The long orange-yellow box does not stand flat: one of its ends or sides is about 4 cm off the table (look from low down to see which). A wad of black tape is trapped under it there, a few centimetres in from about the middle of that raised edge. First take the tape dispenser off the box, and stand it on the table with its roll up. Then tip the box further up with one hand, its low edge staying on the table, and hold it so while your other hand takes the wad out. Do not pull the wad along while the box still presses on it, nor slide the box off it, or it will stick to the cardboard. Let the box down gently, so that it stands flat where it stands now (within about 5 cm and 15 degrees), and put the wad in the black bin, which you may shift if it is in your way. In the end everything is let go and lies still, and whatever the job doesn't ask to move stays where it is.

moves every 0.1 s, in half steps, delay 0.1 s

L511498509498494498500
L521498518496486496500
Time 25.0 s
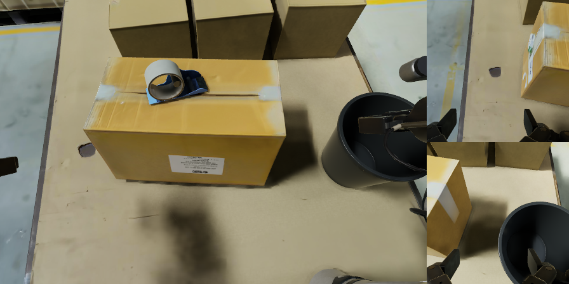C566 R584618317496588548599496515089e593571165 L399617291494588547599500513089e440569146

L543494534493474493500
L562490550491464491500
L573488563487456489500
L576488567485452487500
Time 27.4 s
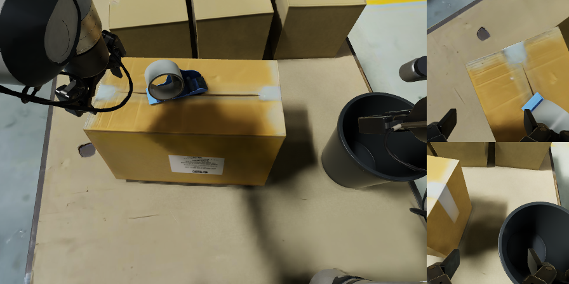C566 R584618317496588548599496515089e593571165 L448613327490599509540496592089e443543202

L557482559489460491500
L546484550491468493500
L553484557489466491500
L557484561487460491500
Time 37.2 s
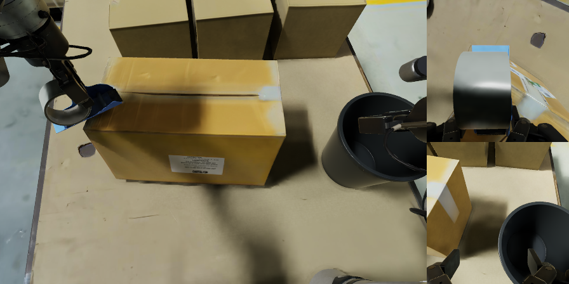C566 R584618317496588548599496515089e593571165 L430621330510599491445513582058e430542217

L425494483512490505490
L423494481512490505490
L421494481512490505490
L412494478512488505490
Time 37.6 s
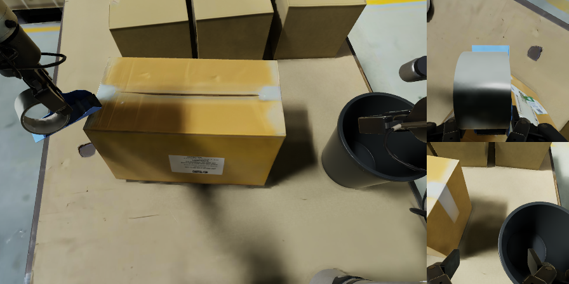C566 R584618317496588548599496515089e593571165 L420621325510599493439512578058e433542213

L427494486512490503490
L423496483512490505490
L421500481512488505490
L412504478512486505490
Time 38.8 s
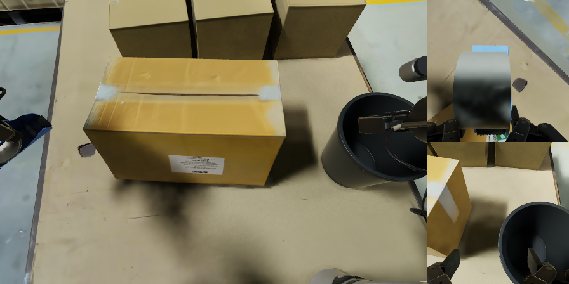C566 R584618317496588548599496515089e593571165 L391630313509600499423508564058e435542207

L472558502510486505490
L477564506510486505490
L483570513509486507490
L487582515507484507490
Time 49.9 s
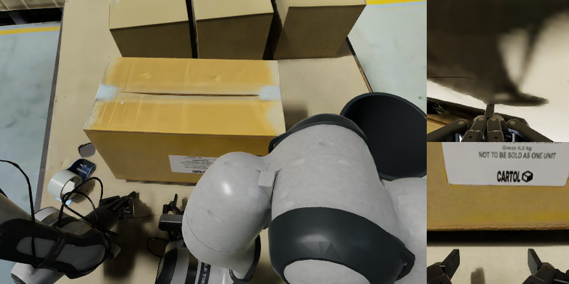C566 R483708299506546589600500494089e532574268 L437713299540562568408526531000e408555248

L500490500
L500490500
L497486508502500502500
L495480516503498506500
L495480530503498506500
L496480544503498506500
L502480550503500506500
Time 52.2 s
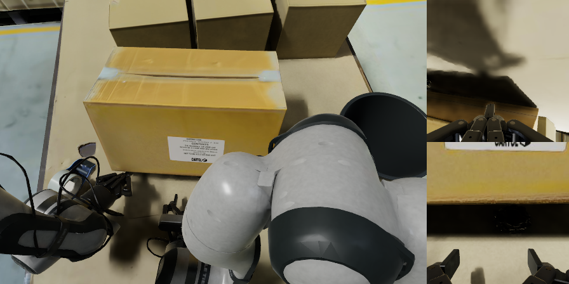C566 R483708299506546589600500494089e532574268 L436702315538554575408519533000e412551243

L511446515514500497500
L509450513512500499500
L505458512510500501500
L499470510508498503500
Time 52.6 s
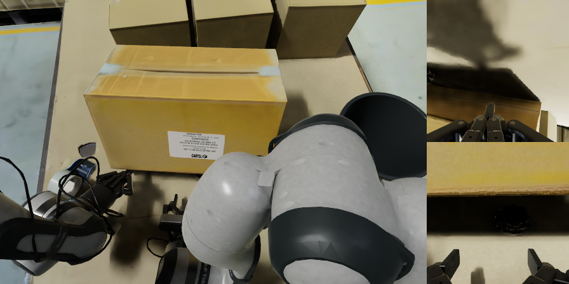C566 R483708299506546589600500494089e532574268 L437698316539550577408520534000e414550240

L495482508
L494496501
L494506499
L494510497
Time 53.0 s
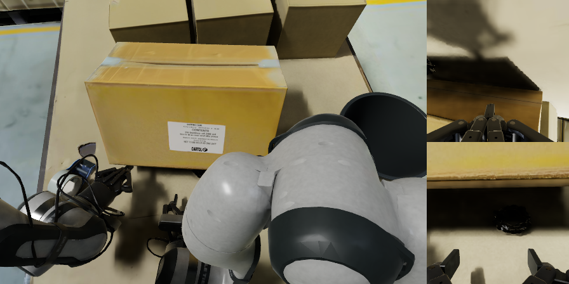C566 R483708299506546589600500494089e532574268 L438694317538548579408518534000e416548237

L494512499
L494510501
L494510501
L494510501
R507504511504504500500 L494510501
R516506522510508499500 L494508501
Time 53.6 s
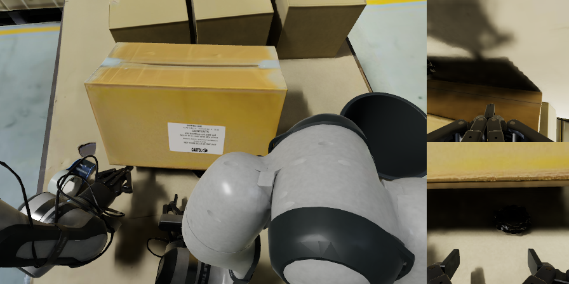C566 R483708299506546589600500494089e532574268 L438694317538548579408518534000e416548237

R529514541516514497500 L494506503
R538526552522520498500 L495504506
R535536557518520500500e514616614 L495502506
R535550559510520501500 L495500508
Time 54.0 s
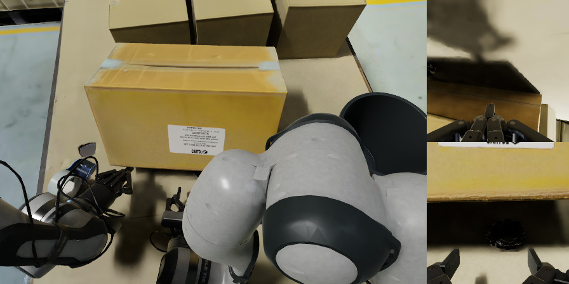C566 R487705305510535593599499490089e532578272 L438695316538548579408518533000e415548237

R529550559502518502500 L495500508
R517534556500512502500 L497498506
R510518551498508502500e532534547 L498500504
R506510549e536526543
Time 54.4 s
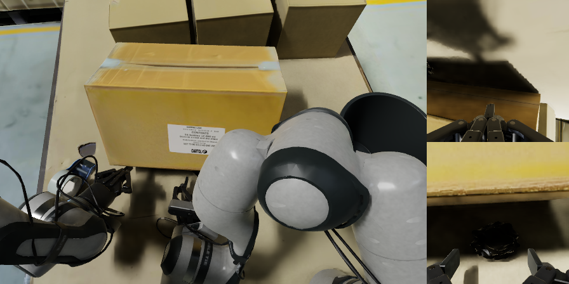C566 R491710313516532593599501483089e535587283 L437695317538548579407518533000e415548238

R507512535
R507514531
R506514527
R502514524e533534541
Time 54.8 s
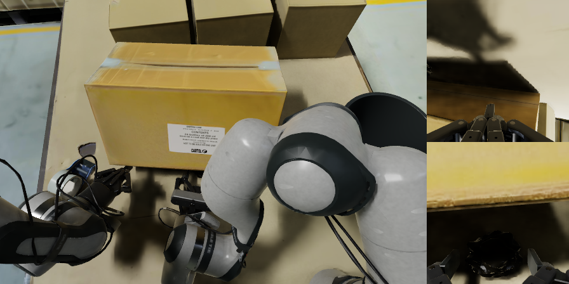C566 R493710320517532593598502482089e539588287 L437695317537548579407517533000e415549238

R500514520e534540543
R502516518
R506518519494502495500
R506516519
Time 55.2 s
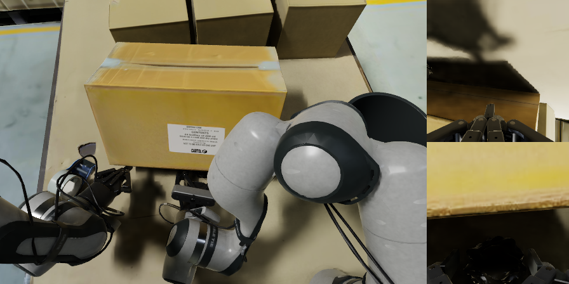C566 R493710323516532593598502482089e542590290 L437695317537548579407517533000e415549238

R502512518e535540537
R501512516e537544539
R501514510
R506518505496502498500
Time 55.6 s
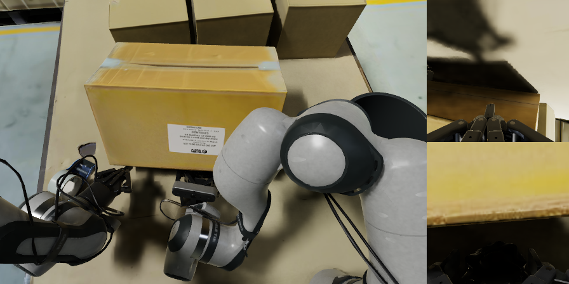C566 R493710326516532594599502483089e546592293 L437695317537548579407517533000e415549238

R504516500
R500512498
R500508498
R500508498
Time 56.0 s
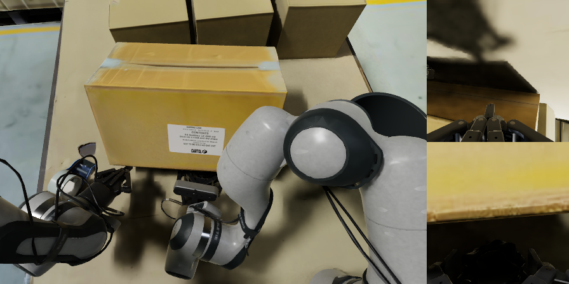C566 R493711326516532593598502483089e547595295 L437695317537548579407517533000e415549238

R500508500
R502508502
R500506502
hold
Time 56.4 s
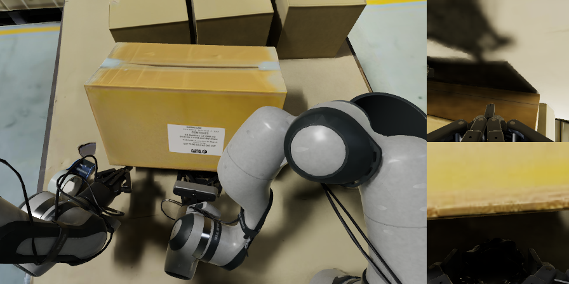C566 R493712326516533593598501482089e548596296 L437695317537548579407517533000e415549238

hold
hold
hold
hold
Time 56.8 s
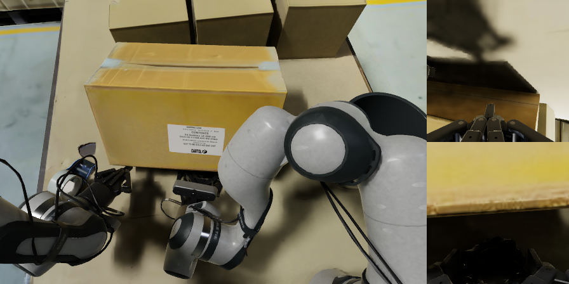C566 R493712326517533593598500482089e548597296 L437695317537548579407517533000e415549238

hold
R500498500500500500460
R500498500500500500460
R500498500500500500460
R500498500500500500460
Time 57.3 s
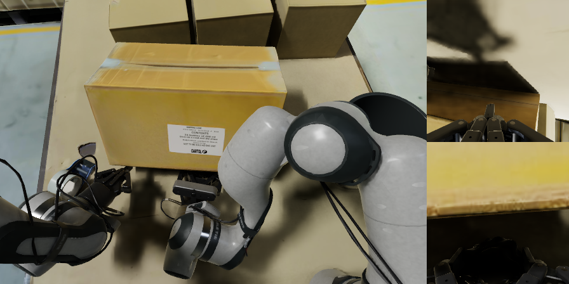C566 R493712326517533593598500482074e548597296 L437695317537549579407517533000e415549238

R502504498498500500460
R502504498498500500460
R502504498498500500460
R502504498
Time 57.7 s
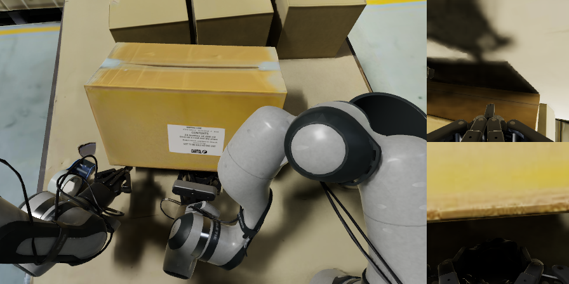C566 R493711326517532593598500482071e548597296 L437695317537549579407517533000e415549238

R502504498
R502504498
R502504498
R502504498
R502504498
R502504498
hold
R499498484
R497494470
R491486443
R487478421e488522501
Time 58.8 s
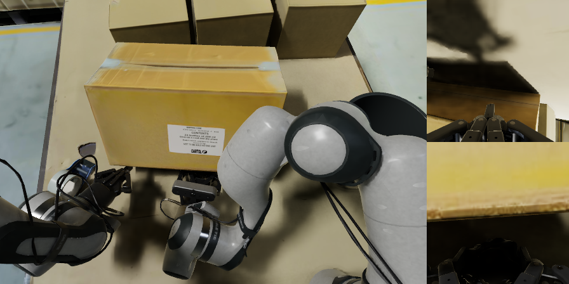C566 R493711325517533593598500482071e548597296 L437695317538549579407517533000e415549238

R484470404e486528503
R485462398502502500490
R490462413
R491454421497506494490
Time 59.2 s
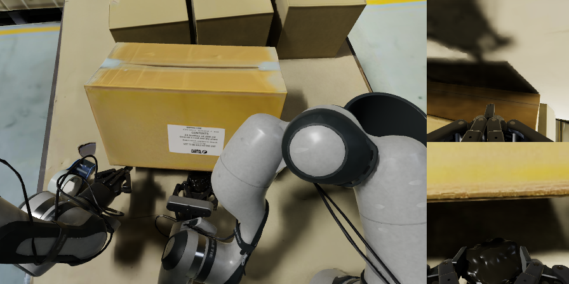C566 R490710312516537591599498483071e546598295 L437695317538549579407517533000e415549238

R492448431491508491490e505520510
R495444443489508489490e515518515
R495440447483508484490
R501442448478508482490
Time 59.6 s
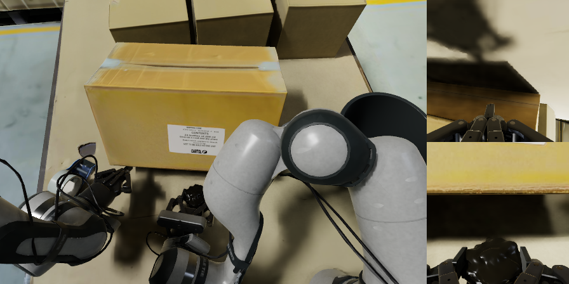C566 R488705299519543588598493482071e544599295 L437695317538549579407517533000e415549238

R502448458478508482490
R503450468483508484490
R505462488491506489490
R506474503499506492490
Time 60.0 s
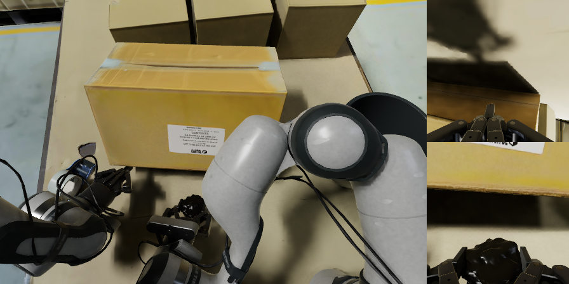C566 R487700291524553582597484482071e546598295 L437695317538549579407517533000e415549238

R507480511503506494490
R507482515505506494490
R507480515504506496490
R505478516504506496490
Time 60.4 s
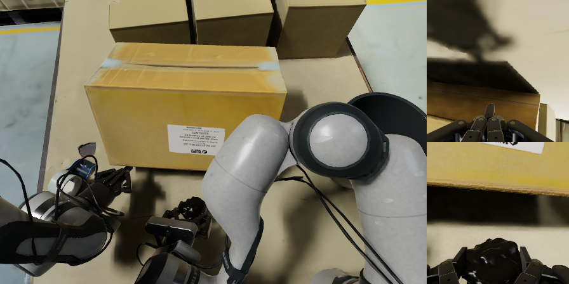C566 R487700290525554581597482483071e546598296 L437695317538549579407517533000e415549238

R505480514504504496490
R503486510
R501494506
hold
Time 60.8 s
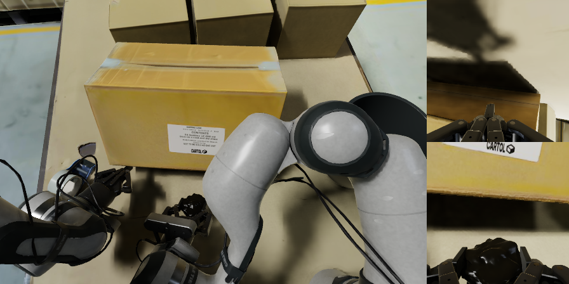C566 R488698291527552581596480480071e547600297 L437695317538549579407517534000e415548238

hold
hold
R496498500
R496498502
R496498502
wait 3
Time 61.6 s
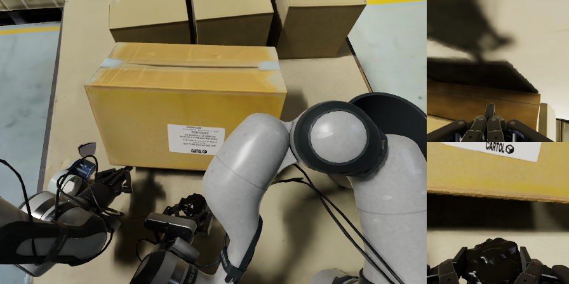C566 R488698291528552581596480480071e547600297 L437695317538548579407517534000e415548238

hold
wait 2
Re491472485
Re485446471
Re478422456
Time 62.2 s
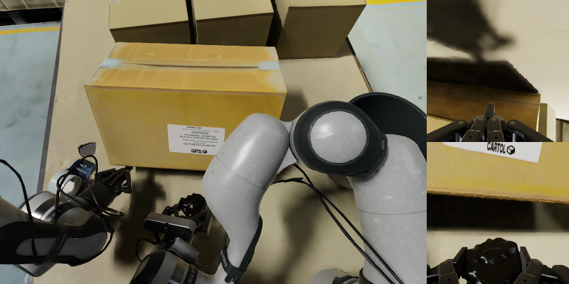C566 R487698291527552581596480481071e546599296 L437695317538548579407517533000e415548238

R502496502e475402442
R501488506e472392431
R499486506506504505490e473394423
R502488504504504504490e475402421
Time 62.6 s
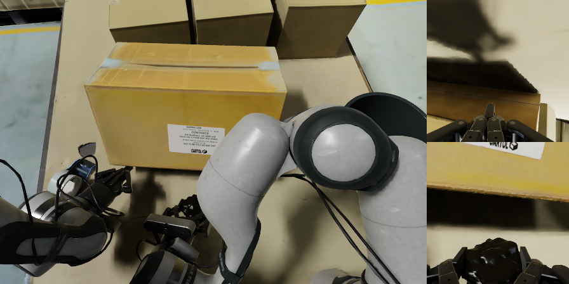C566 R487698291527553581596479481071e543590290 L437695317538548579407518533000e415548238

R504496502e477416422
R506502501e478428426
R508508499e478440428
R508512495e478450428
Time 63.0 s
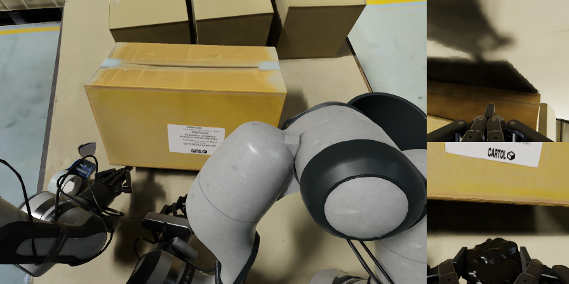C566 R486696292527551581596482479071e540576278 L437695317538548579407518533000e415548238

R508514495e478454426
R507512493e479456422
R505508494e479458416
R504502496e482458410
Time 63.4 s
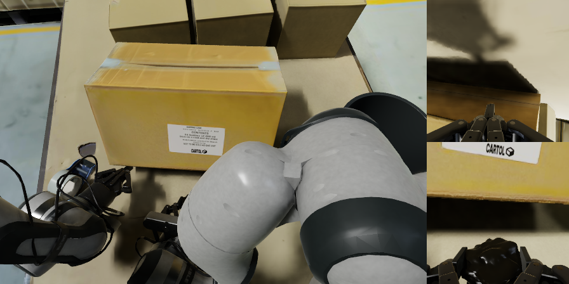C566 R487697292528552581596482479071e537568267 L437695317538548579407518533000e415548238

R502500496e484460406
R502498498
R504498498
R506502501
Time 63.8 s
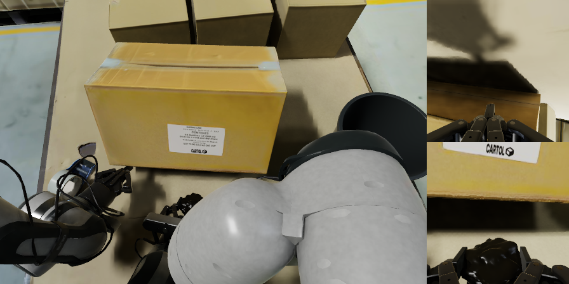C566 R486697291527551581596483479071e534564255 L437695317538548579407518533000e415548238

R510510503
R508512503
R504510500
R498506496
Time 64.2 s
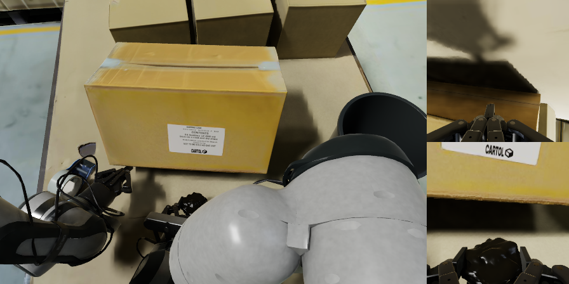C566 R488697292527552581596481480071e535562253 L437695317538548579407518533000e415548238

R496504496
R496504496
R496504498
hold
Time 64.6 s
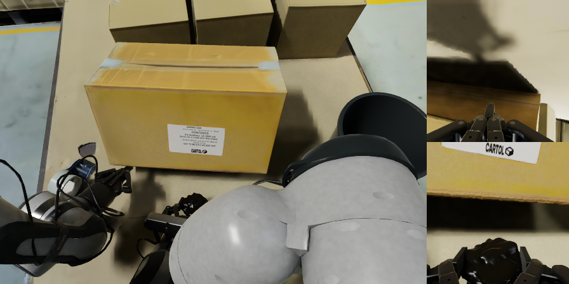C566 R487697291527552581596481480071e535562253 L437695317538548579407518533000e415548238

hold
hold
hold
hold
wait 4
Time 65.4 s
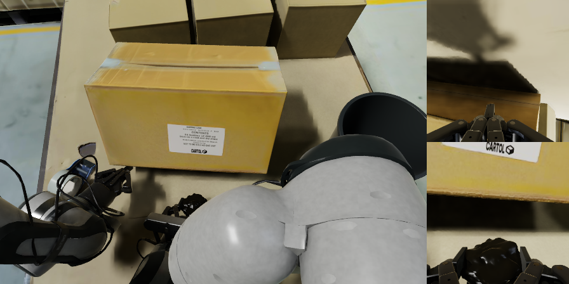C566 R487697291527552581596481480071e534563253 L437695317538548579407518533000e415548238

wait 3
R502496500
R506478501 L500504498498500500500
R512458499498500500490 L500510498
R516428497494502499490 L500514496496500500500
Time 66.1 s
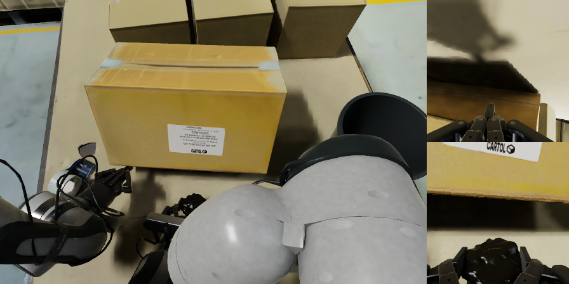C566 R487698291528553580596481479071e535562253 L437695317538548579407518533000e415548238

R522402496490502499490 L500518496
R526392496490500499490 L500520496494500499500
R532386497488498501490 L500522496492500499500
R539388495488496501490 L500524496492500499500
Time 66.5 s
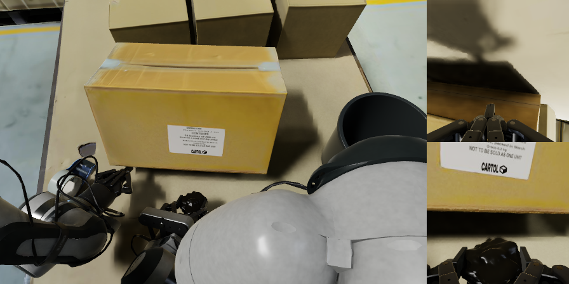C566 R488687291531555577595479477071e541556249 L437695317538549579407518533000e415549238

R543388496488496501490 L498528496492502501500
R538416497492496501490 L498526496492502501500
R542416500494496501490 L498528496492502501500
R546418502492496503490 L498530498492502501500
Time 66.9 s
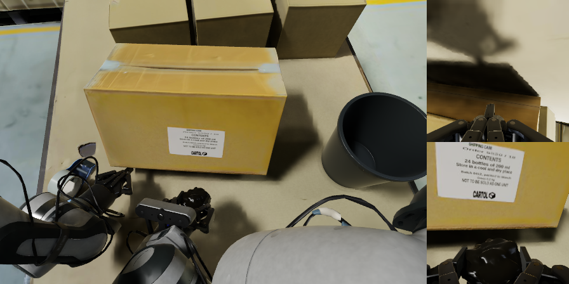C566 R490673290532560574595478477071e554548239 L437696316538550578407519533000e415549238

R550410502490498503490 L498532498490502501500
R542426506494498503490 L498530500492502501500
R547422508494498503490 L498530502492502501500
R553422511492498503490 L498532502492500501500
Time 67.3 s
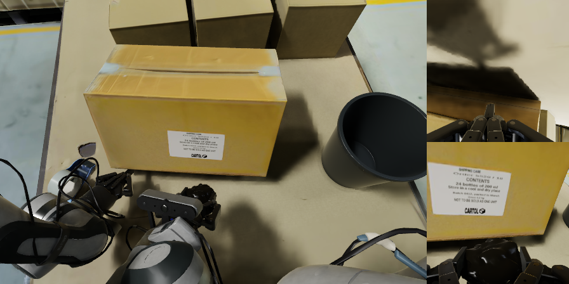C566 R494662290532564570595478476071e564543228 L437698315538551577407519533000e414549239

R559416515488498505490 L498534502490500501500
R549432514492498505490 L498532504492502501500
R553430515493498505490 L498532504492502501500
R559430513491498507490 L498534504492502501500
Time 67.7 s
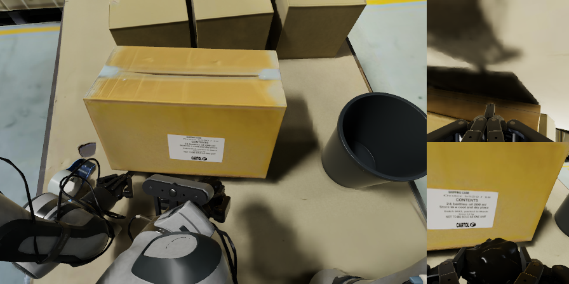C566 R499652292533569565594478476071e575542218 L437700314538553576407520532000e414550240

R565426514489498507490 L498534504490502501500
R553442511493498507490 L497532506492502501500
R557442513493498507490 L497532506492502501500
R561442511491498507490 L497532506492502501500
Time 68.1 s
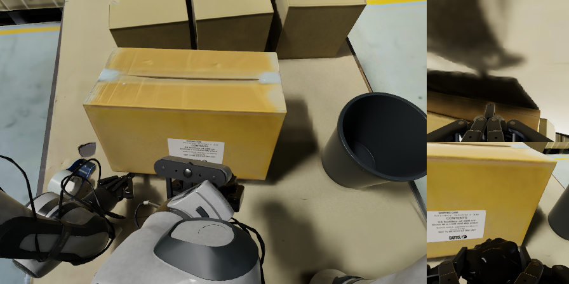C566 R505641294532573561595479476071e585543210 L437702313538555575407521532000e413551242

R571438516487500509490 L498534504492502501500
R559452513491500507490 L497530506492502501500
R569454514492502505490 L497528506492502501500
R577456513490502505490 L497528506492502501500
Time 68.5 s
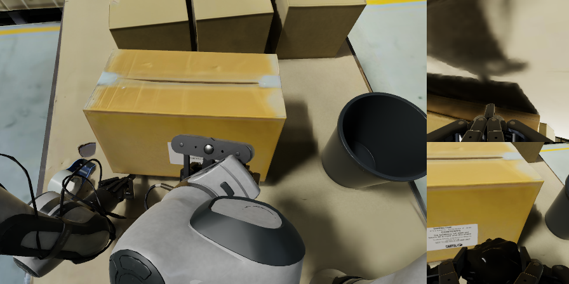C566 R511633297528578556595483476071e594545205 L437704312538556573407522531000e412551243

R589452516487504507490 L497528506492502501500
R573464510492502505490 L497526508492502501500
R579470511492502505490 L497526508492502501500
R585476510492502505490 L497526508492500501500
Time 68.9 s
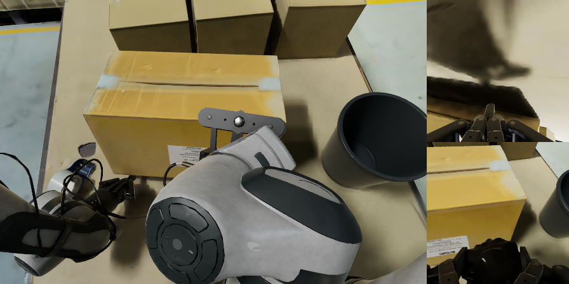C566 R520626300526582551596485475071e601548201 L437706312538558572407522531000e412552244

R597476515489504507490 L497528508492500501500
R577484511492502505490 L497524508494500501500
R581488511492502505490 L497526508492500501500
R587494512492502505490 L497526508492500501500
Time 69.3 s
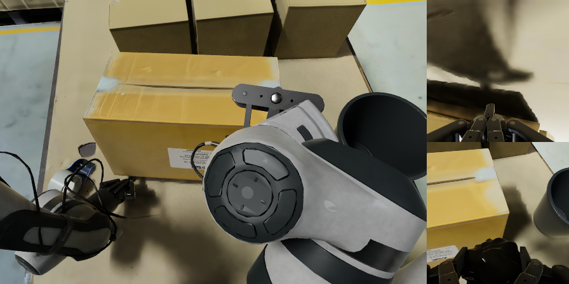C566 R530621304524586546596488473071e608551198 L437707311538559571407522531000e411553245

R599496517490504505490 L497528508492500501500
R581500511493502505490 L497524508492500501500
R585502514493502505490 L497524508492500501500
R591506516496502504490 L497524508492500501500
